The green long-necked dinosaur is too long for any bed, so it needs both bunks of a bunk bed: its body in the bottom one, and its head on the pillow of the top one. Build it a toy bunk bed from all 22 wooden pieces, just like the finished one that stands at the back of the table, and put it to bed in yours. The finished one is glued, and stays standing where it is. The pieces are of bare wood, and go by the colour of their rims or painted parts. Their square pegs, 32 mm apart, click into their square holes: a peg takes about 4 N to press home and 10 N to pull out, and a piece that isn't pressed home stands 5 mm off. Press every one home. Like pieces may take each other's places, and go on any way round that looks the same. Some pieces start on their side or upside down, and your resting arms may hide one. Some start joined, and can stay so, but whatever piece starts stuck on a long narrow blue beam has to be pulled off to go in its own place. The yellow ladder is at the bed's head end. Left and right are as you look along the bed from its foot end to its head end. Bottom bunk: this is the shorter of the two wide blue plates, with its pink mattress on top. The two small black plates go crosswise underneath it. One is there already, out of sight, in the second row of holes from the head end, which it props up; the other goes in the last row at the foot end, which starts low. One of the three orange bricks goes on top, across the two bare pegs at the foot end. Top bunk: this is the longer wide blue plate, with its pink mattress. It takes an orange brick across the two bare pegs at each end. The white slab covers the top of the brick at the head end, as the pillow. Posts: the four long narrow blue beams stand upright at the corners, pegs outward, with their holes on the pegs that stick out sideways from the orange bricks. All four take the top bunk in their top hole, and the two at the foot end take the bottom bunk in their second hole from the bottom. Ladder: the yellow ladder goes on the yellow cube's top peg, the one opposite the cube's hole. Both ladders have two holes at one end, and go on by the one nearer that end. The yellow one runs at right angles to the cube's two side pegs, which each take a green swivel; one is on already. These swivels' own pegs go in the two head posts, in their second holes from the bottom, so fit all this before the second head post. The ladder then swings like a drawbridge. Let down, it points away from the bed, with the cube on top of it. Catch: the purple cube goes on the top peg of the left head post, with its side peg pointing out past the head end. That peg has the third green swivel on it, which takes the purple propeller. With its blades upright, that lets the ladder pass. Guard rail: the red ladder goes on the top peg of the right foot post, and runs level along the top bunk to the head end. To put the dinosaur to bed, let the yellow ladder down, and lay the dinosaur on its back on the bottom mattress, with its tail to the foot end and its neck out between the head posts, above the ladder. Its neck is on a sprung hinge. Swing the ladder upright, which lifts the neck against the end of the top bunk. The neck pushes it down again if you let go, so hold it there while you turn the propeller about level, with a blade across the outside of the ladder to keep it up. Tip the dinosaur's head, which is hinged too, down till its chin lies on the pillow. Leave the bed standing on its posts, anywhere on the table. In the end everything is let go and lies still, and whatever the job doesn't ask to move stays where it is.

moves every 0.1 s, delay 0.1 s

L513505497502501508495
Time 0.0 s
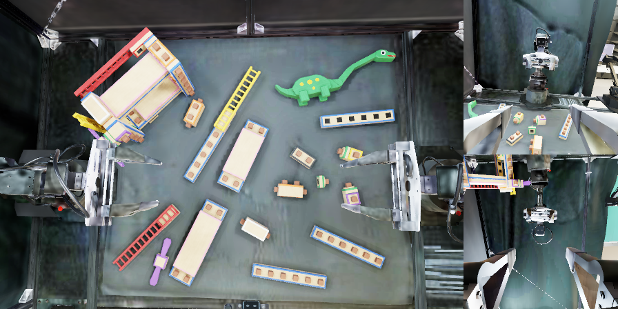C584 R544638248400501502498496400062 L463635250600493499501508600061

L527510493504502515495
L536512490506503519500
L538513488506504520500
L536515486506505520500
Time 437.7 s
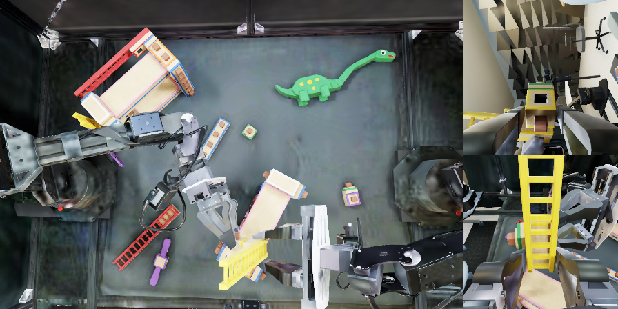C584 R505632225416555499500501600031 L497634224536497407484401497031

L500501500504504493490
L500501500505504493490
L501501501502504493490
L501501501499505493490
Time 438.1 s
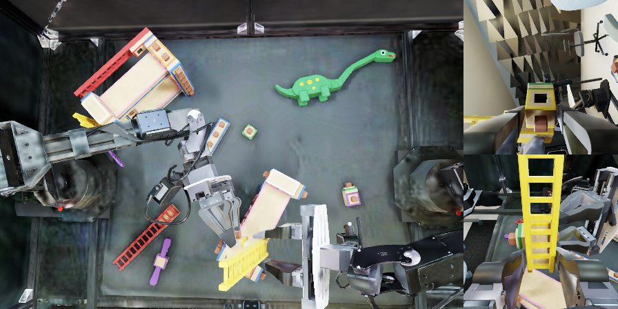C584 R505633225416555499499500600031 L497635225532498405478403495030

L501501501496505493490
L501501502495505494490
L501501502495505494490
L500501502495506494490
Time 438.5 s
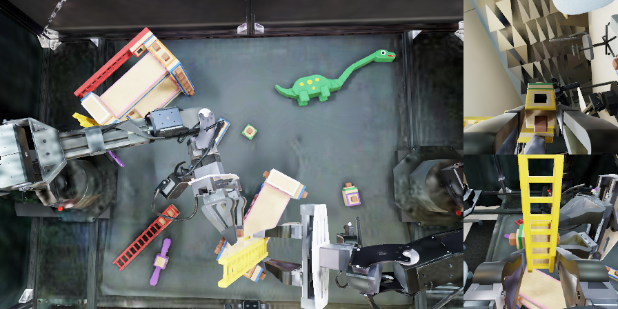C584 R505633225417555500501501600031 L498636225526491404470404501030

R500498499 L500500502500503496490
R500498499 L500500502505500498490
R500498498 L499499502505499499490
R500498499 L499499501504499500490
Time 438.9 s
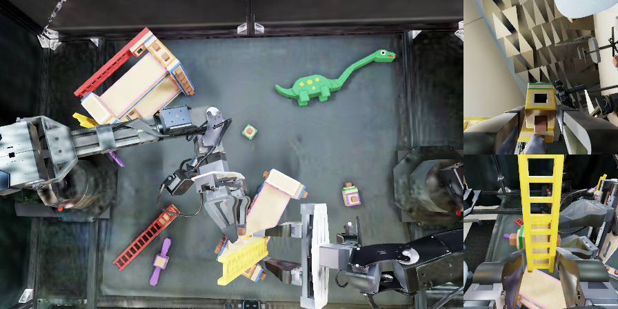C584 R506633225417556500501502600031 L499636226523491403467406501030

R500498499 L498498501
R500498499 L498498501
R500498499 L498499501
R500498499 L498499501
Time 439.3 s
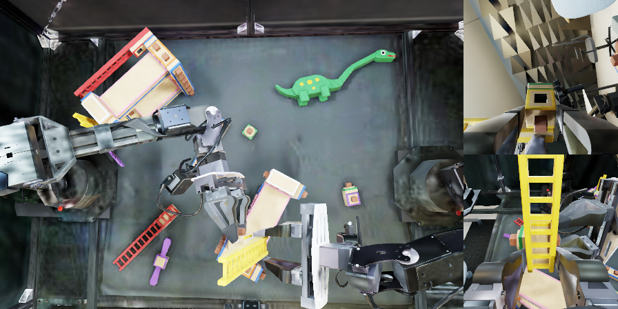C584 R505633225417555500501501600031 L499636226523493403467406500031

R500498499
R500498499
R500498499
R500498499
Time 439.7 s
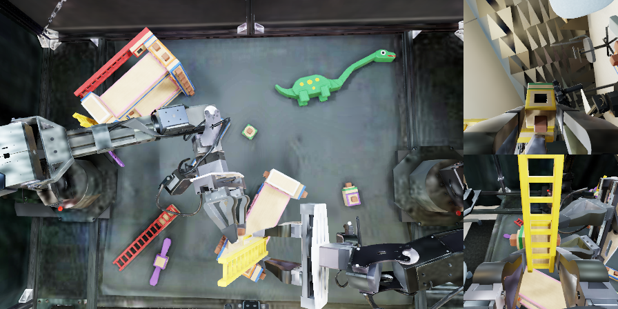C584 R505633225417555500501501600031 L498636226523494403467405498031

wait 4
R500498499
hold
R498502505501501500490 L508497501499498499490
R496504511502502499490 L515494502499496498490
R495506513502503499490 L515494501499494498490
R495507513502503498490 L515495502497493499490
R495507512501503498490 L512495501498495501490
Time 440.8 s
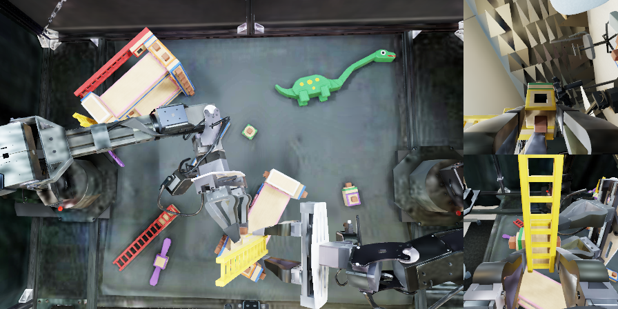C584 R505633226417555500500500600031 L500635226526493404467406498031

R495507512501503499490 L511496501499498502490
R494508512501503499490 L510497502500500500490
R494507513501503499490 L510497502500501498490
R494508513502503499490 L510499502499499496490
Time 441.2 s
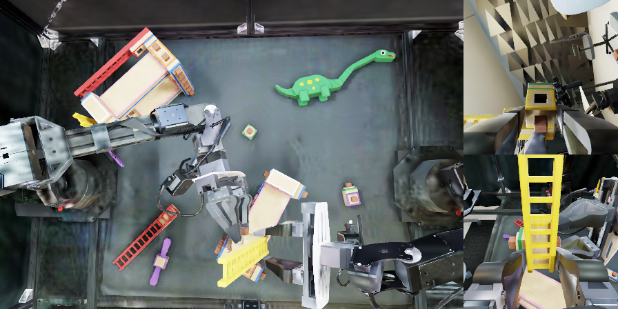C584 R506632226417555500500500600031 L500634226524494403468405498031

R494508513501503499490 L510499502498496494490
R494508513502503499490 L510498501498494497490
R494508513502503499490 L510497501498494500490
R494508512501503499490 L510498501498495501490
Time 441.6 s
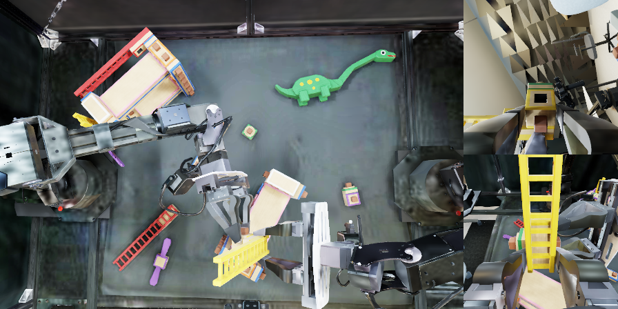C584 R506632226416555500500500600031 L500634226525493403465406498031

R494508513501503499490 L510498501499497501490
R495507509501503499490 L507499501499499501490
R497506505501502499490 L504501500
R498505503 L502501500500501501490
R498506503 L503501500
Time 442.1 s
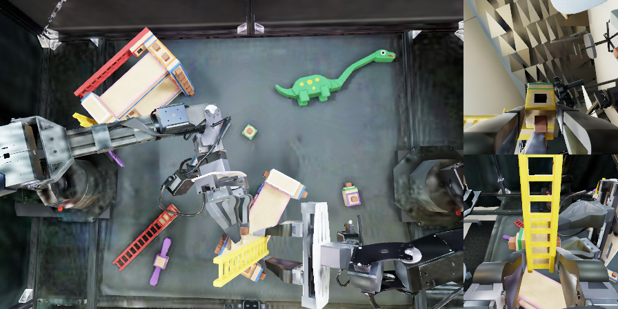C584 R505632226416555500500500600031 L500634226525493403466406498031

R498505501500500499490 L501502500
R499503498 L500503499500501501490
R501503496 L497504498500503501490
R502502495500499499490 L496504498500503501490
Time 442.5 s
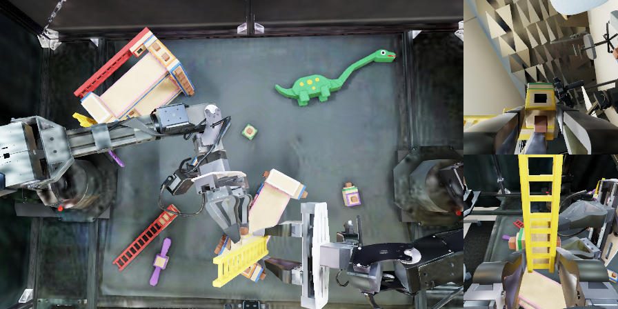C584 R505632226416555500501500600031 L500634226525493403466406498030

R501502495 L497505498500503502490
R501502495 L497505498
R501503496 L497505497
R501503495 L497505498
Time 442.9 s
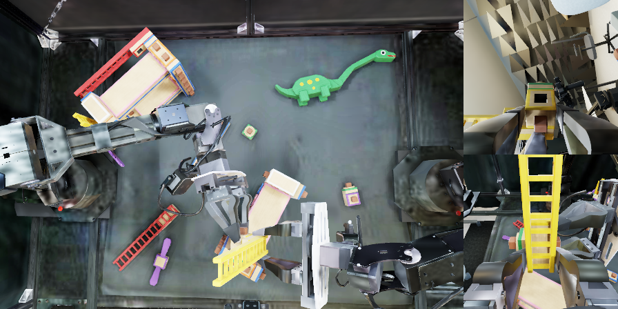C584 R505632226416555501501500600031 L500634226525493403466406498031

R502503495 L497505498
R502503495 L497505498
R502503495 L497505498
R501503495 L497505498
R501503496 L499504497
R500504498 L501503497500502501490
R500504498500500499524 L500503497
R500504498500500499524 L500503497
R500504498500500499520 L500503497
R500504498 L501503497
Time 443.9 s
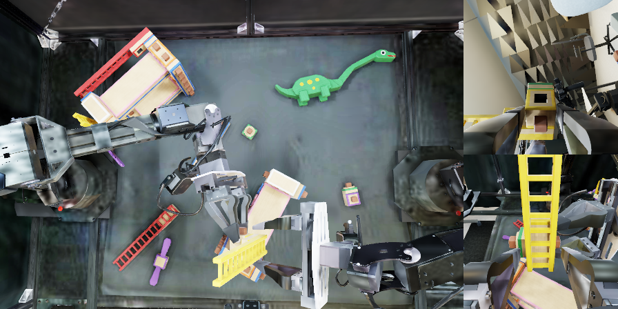C584 R505632226416555500500500600053 L499634226524493403467406499031

R500504498 L501503497
R500504498 L501503497
R500504498 L502502498
R509497499 L501501498
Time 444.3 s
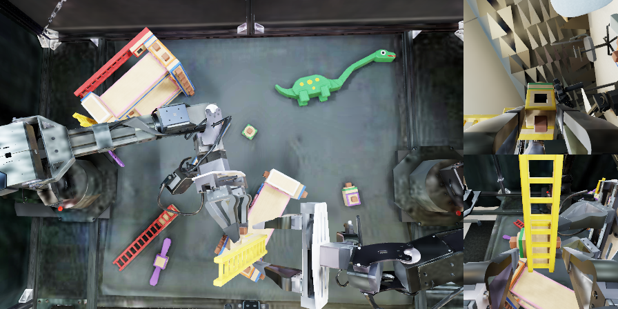C584 R505632225416555500500500600053 L500635226524493403467406499031

R515492499 L500501498
R519487500 L500500498
R514491501
R512494501
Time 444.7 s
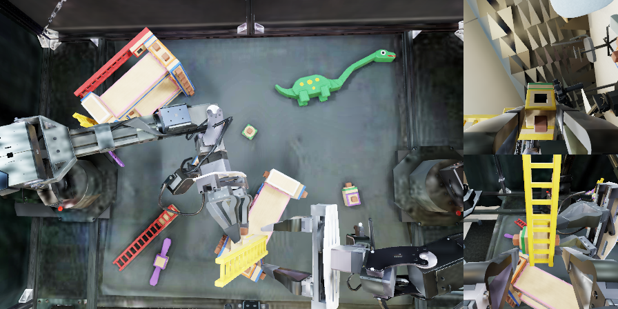C584 R509629225416555500501500600053 L500635226523493403467406499031

R511496501
R511496501
R510497501
R510497500
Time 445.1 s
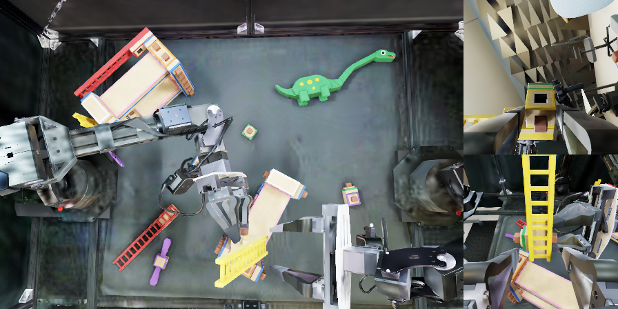C584 R513626225416555500501501600053 L500635226523493403467406499031

R509498500
R509498500501500500500
R507499501
R505501500
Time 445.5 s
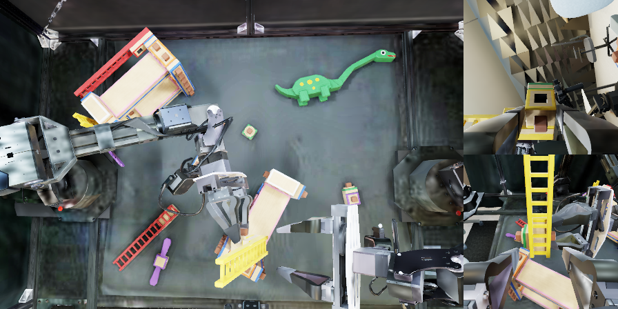C584 R515624225416554500501500600053 L500635226523493403467406499031

R503503501
R502504501
R502503501
R502503501
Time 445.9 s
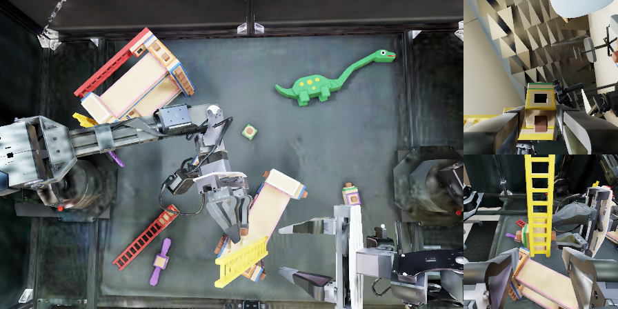C584 R515624225416554500501500600053 L500635226523493403467406499031

R501502501
R501502500
hold
hold
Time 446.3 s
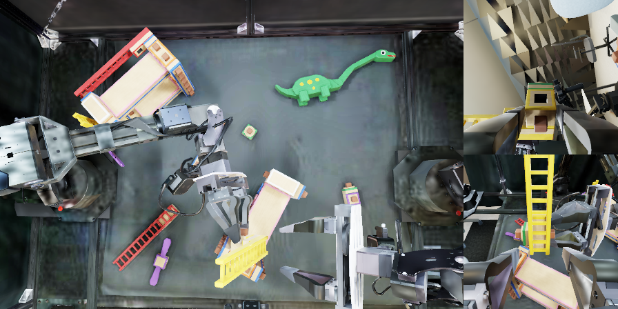C584 R516625225416555501501500600053 L500635226523493403467406499031

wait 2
R500507491492499500500
R501514480484498500500
R501518474478498500500
R502519473477499499500
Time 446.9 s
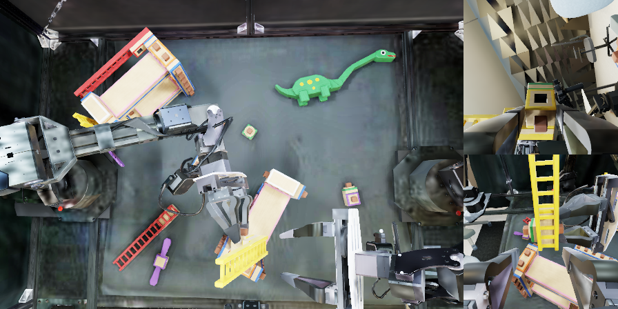C584 R516629220417555492500515599053 L500635226523493403467406499031

R503517473476500499500
R503517474476500498500
R503515476476500498500 L508503513501495506490
R503514478476502498500 L515505526502491513490
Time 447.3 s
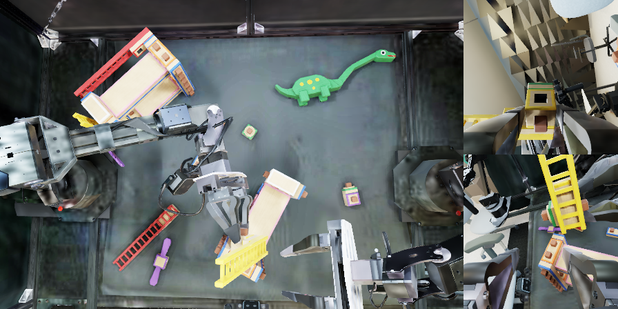C584 R517635212418552477501541591053 L500635226524494403469405499031

R502508487484502498500 L514504524502491510490
R502508487484502498500 L515505531501489511490
R503509485481502497500 L516506534501488514490
R502507489484502498500 L513504528501491510490
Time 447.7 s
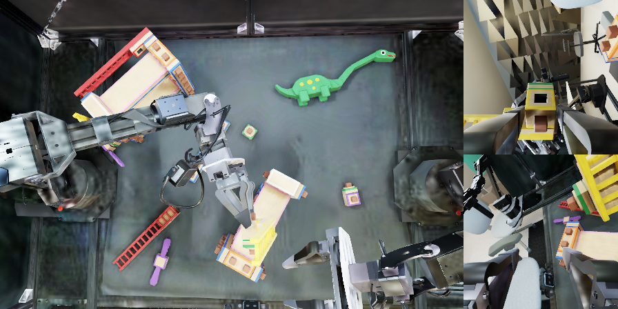C584 R518639207419549469505559580053 L505637235535500406486401495031

R502507489483503497500 L513505530500490511490
R501508487480504497500 L515508533500488514490
R502510486477505496500 L517511540499486517490
R502511487476506496500 L516511543498485517490
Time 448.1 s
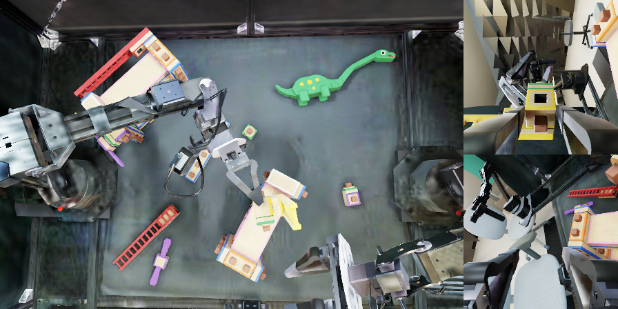C584 R520642203419544462510575566053 L509640245546506411504400496031

R501513489476506495500 L515513540497485518490
R500512490476506495500 L514514537496486518490
R500512491476507494500 L513516535496486518490
R499512493476508494500 L512516534495486518490
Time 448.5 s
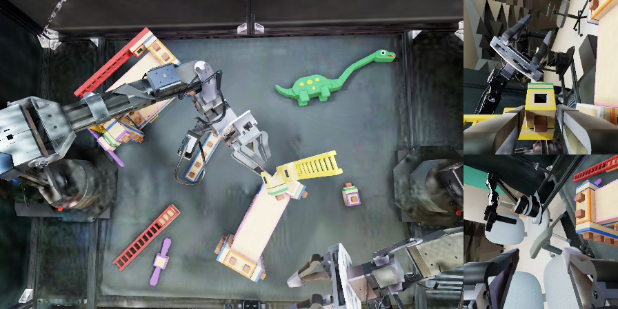C584 R520645200418539457518587545053 L513644256556512418524403502031

R499513495477509493500 L511518533494486518490
R499513497477509493500 L510518532493487517490
R499513499477509493500 L509520528493488517490
R499514499477509494500 L508522525493488517490
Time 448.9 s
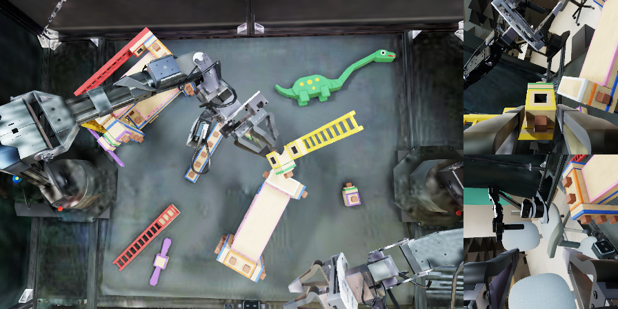C584 R521649198416534457528594519053 L516651265565519426544412516031

R498515500478509494500 L508525521492488517490
R497515502479509495500 L507526518491489517490
R498516503479510494500 L506529515491490518490
R498516505479511494500 L505531513491490519490
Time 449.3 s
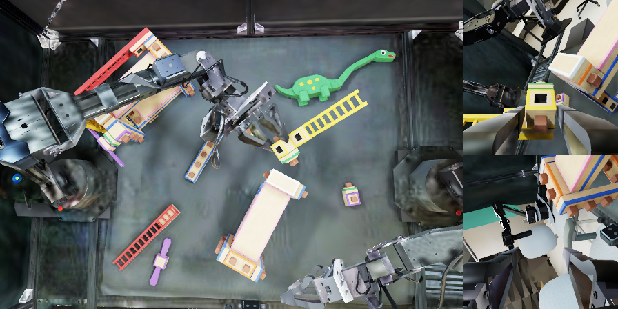C584 R520654198414528458536592487053 L519661271569526433561429535031

R498517507479512494500 L504533508490490518490
R498517508479513493500 L503534505490491518490
R498519508479513493500 L502536501490492518490
R498521509479514493500 L501537498490492519490
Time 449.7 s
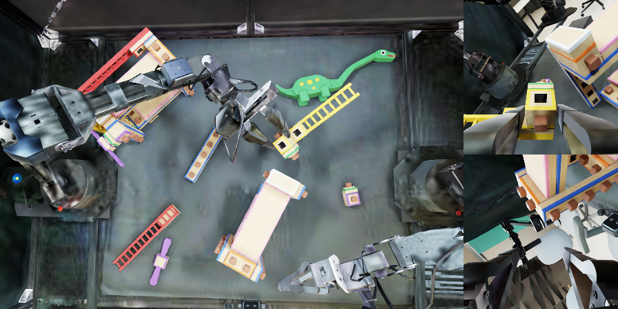C584 R520660200410526464540583461053 L521672274570533437570449551031

R499520511481513494500 L500535496491493517490
R500518510484512495500 L500531496493494515490
R499515510487510496500 L499526497494495512490
R499510506491507497500 L498516498497497507490
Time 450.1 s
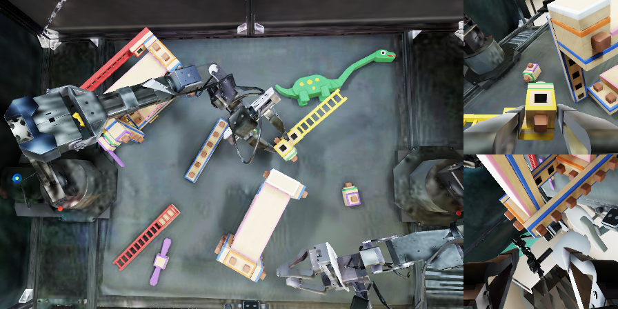C584 R520665203408525472538571441053 L521683273569539439573469562031

R500509506493506498500 L497513498498497506490
R500509505493506498500 L497512498498497506490
R500510505493505498500 L498512497498497506490
R500509505494505498500 L498511497498498505490
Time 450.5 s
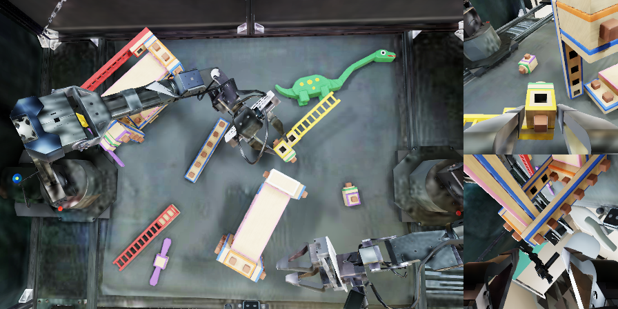C584 R520668204407525475535565433053 L521687273568542440572477566031

R500508505495504498500 L497511497498498505490
R500508504495504498500 L497510497498499504490
R500508504495505498500 L497510497498499504490
R500507503496504498500 L497508497499499503490
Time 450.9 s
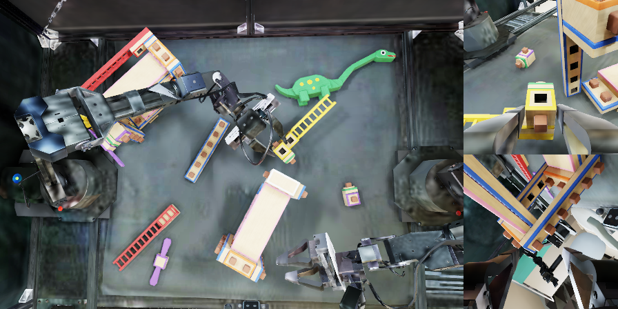C584 R520670205406526478534561429053 L521690272567543440571483568031

R500505502497502499500 L498505499
R500504503 L498503499
R500503503 L498502499
R500502503 L498501499
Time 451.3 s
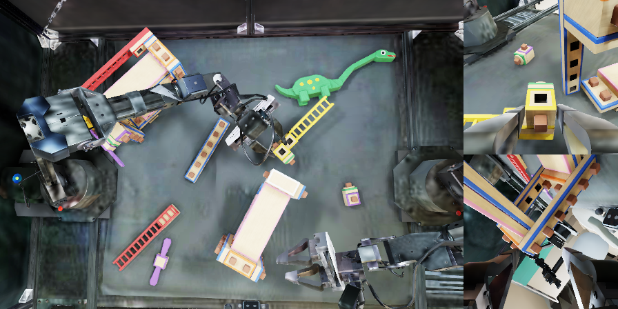C584 R520670205406526478534560427053 L521691272567544441571484569031

R499502503 L497501499
R499502503 L498501499
R499501502
R499501502
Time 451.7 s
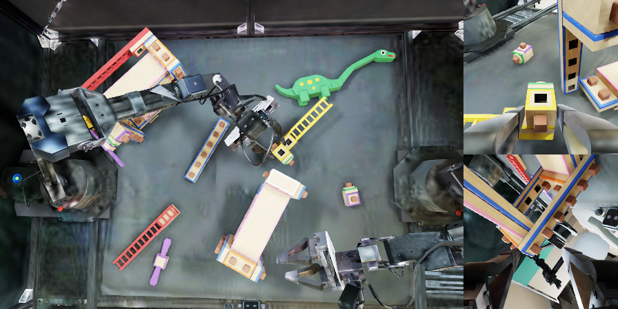C584 R520671205406526478533559427053 L520691271567544441571485569031

hold
hold
hold
hold
hold
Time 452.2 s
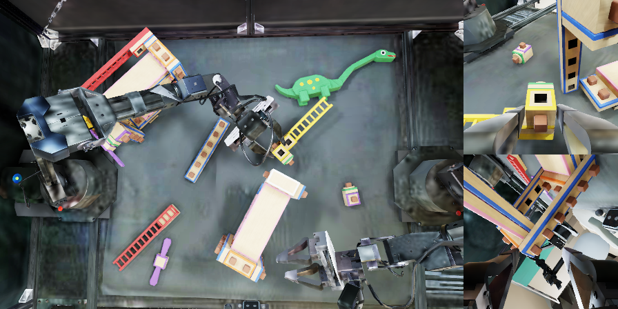C584 R520671205406526479533559427053 L520692271567544440571485569031

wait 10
R502508505494506498500 L498511495497497506490
R503517510488511497500 L497522490494493512490
R504524514485515496500 L495525482493493513490
R506527514484515496500 L494522477494495511490
R508527515485516497500 L492516473496497507490
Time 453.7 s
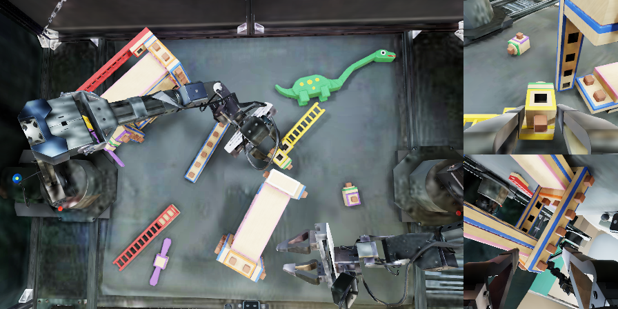C584 R521678211404528490522544413053 L519697266565549442567497574030

R509527516485516498500 L492509471498498504490
R512527518486517499500 L492503474
R513526520487518499500 L493501478
R516525523489518501500 L496501489
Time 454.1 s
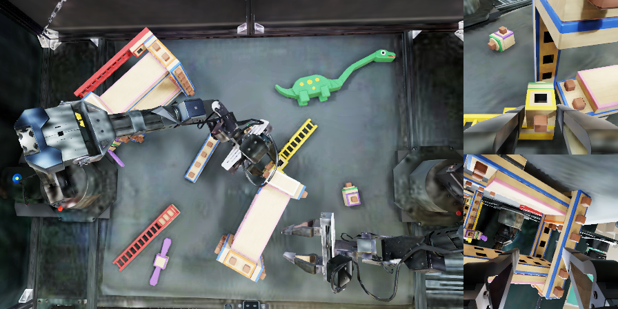C584 R523687218405530507501526403053 L516699257565550442567501575030

R517524525489518502500 L498501496
R520522527490519503500
R521520529492519505500 L499502501
R522515529494518506500 L500502501
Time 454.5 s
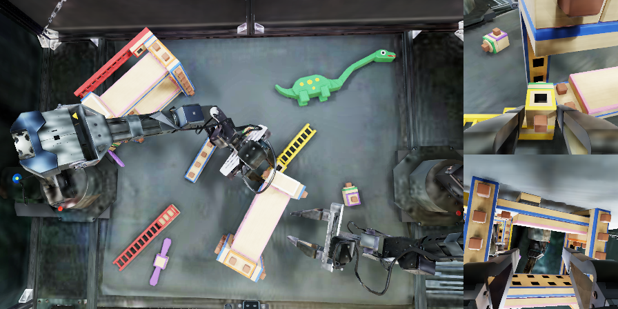C584 R529695227408529526477511403053 L516699255565550442566501575030

R522512528496516507500 L500502501
R519509530497515508500 L500502501
R516507531498515509500 L500502501
R511504523500510506500 L499502501
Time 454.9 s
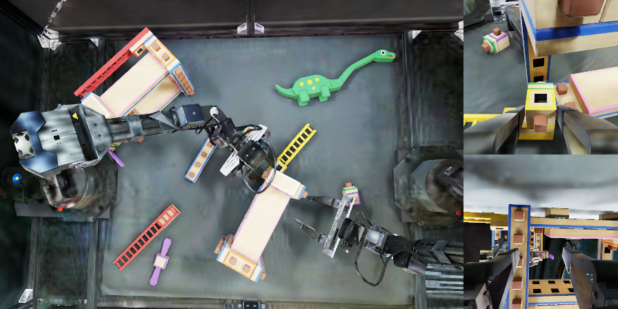C584 R534698238412521542457501410053 L516699255565550442566501575030

R500504517501505503500
R492504515
R489504515
R489502511501501500500
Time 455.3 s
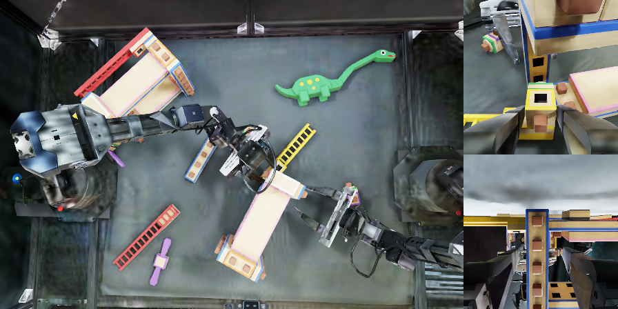C584 R533699243414519547452500412053 L516699255565550442566501575030

R490502506
R491501504
R492501504
R493502504
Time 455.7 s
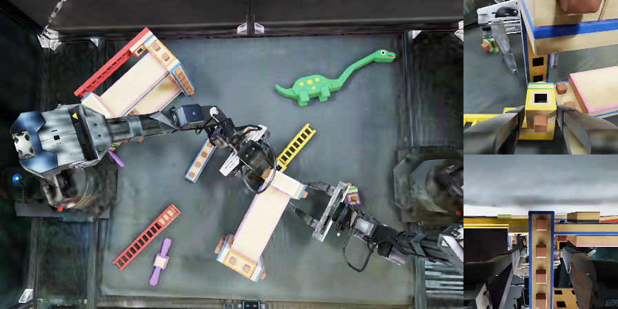C584 R530700245414519547452500412053 L516699255565550442566501575030

R493501503
R496501502
R498500500
hold
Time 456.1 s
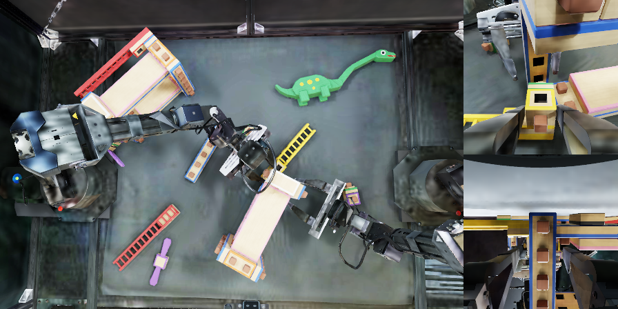C584 R528701247414519548452500412053 L516699256565550442566501575030

hold
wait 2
R499500499500500500460
R499500499500500500460
R500500500500500500460
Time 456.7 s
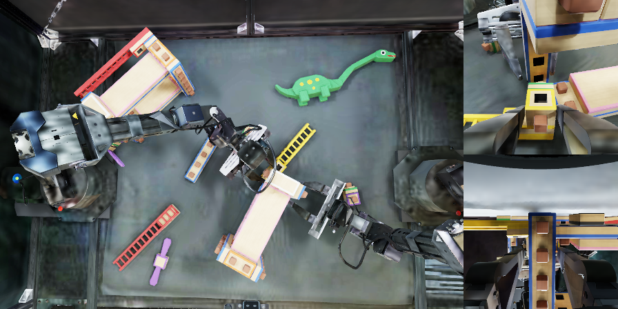C584 R528700246414519547452500412031 L516699256565550442566501575030

R500500500500500500470
R500500500500500500470
R500500500500500500470
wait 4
R500502500
R500504500
R500504500
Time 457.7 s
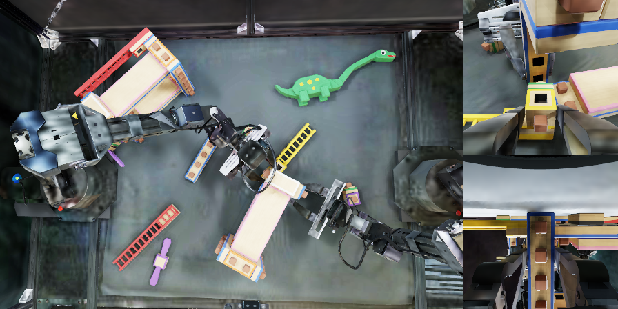C584 R528700246414518547452500412031 L516699256565550442566501575030

R501504500
R500503500
R500503500
R500503500
R500503500
R500503500
R501503500
R500503500
R500503500
R500503500 L501501500
R500503499 L501502498
R500503499 L500503498
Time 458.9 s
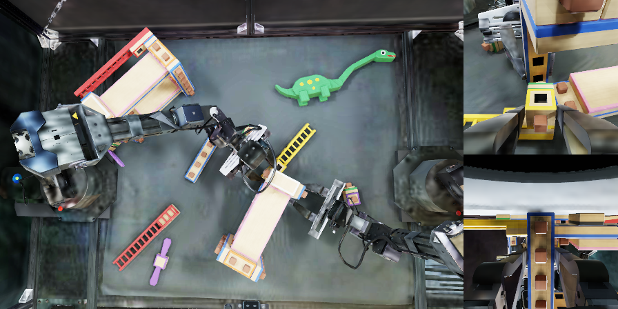C584 R528700246414517548452500412031 L516700256565550442566501575030

R501503500 L500503497500500501490
R500503500 L501503497
R500503500 L500502498
R500503500 L500501497
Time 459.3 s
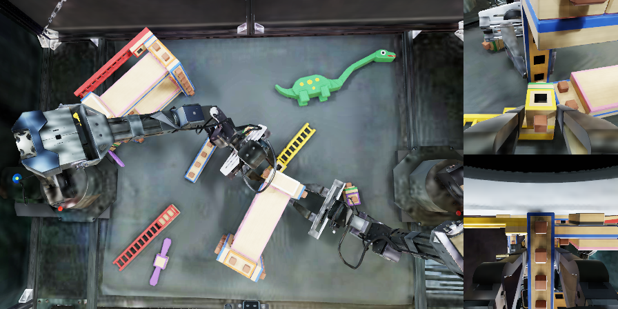C584 R528700246414517548452500412031 L516700256565550443566501575030

R501503499 L500500497
R500503499 L500500497
R500503500 L500500498
R500503500
R500503500
R500503499
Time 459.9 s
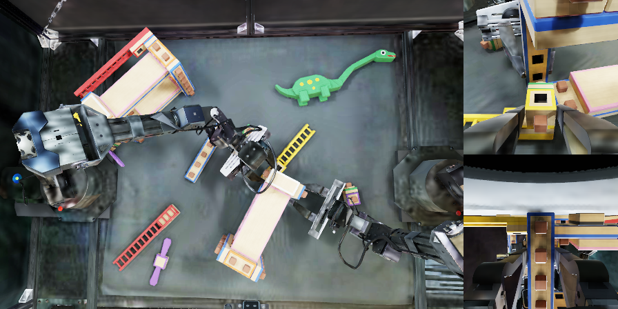C584 R528700246414517548452500412031 L516701255564550442566501575030

R501503499
R500503499 L502499499
R500503500 L504498498499500500490
R501503500 L504498498
R500503500 L503498499
R500503500 L502499500
R500503500 L502499500
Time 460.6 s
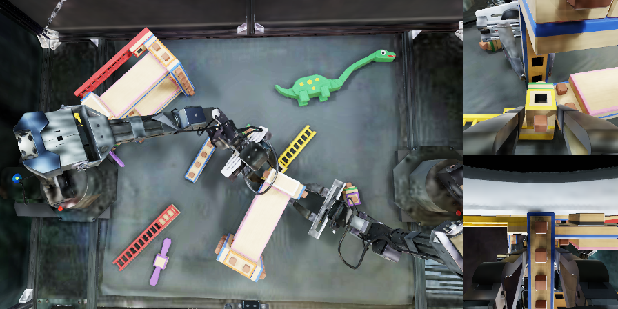C584 R528700246414517548452500412031 L517700255564550442566502575030

R500503499
R501503499
R500503499
R500503500
R501503500
R500503500
R500503500 L501499500
R500503500 L501500500
R500503499
R500503499
R501503499
R501503500
R500503500
R500503500
R500503500
R500503499
R501503499
R501503499
R500503500
R500503500 L499500500
R500503500 L501499504
R500503499 L503498509
